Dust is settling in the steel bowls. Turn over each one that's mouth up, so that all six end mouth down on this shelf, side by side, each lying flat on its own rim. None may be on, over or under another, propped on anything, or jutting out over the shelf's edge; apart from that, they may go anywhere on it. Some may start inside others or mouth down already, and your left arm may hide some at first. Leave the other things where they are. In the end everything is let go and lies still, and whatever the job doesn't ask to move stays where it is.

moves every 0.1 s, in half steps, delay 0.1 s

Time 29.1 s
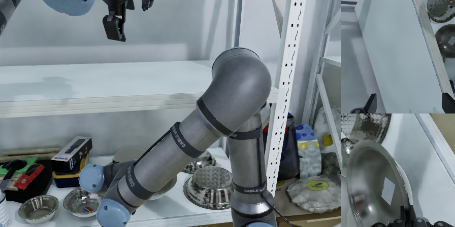C522 R474668469530568567473573437008 L478517433503564577480576438088

R496494500
R498496500
R498498498
hold
hold
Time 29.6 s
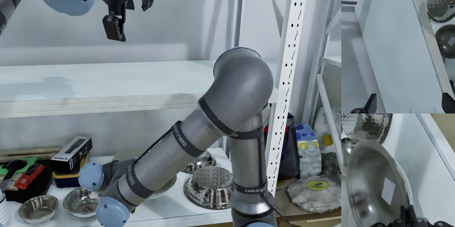C522 R474667469529568567473573437008 L478517433503564577480576438088

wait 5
R502494504493494485492
R505490509487488471492
R507484511480484458492
R509480513477482449492
R509476513475482445492
R509476513474480441492
R511474513472482439492
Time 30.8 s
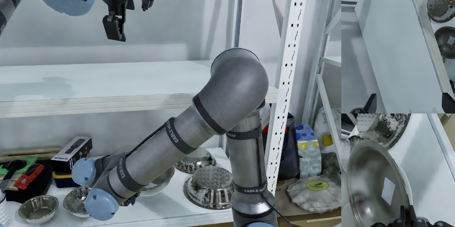C522 R475665470540567563496570428008 L478517433503564577480576438088

R511474513472482439492
R511472513472482439492
R511472513472484439492
R511472513472484439492
R511470513472484439492
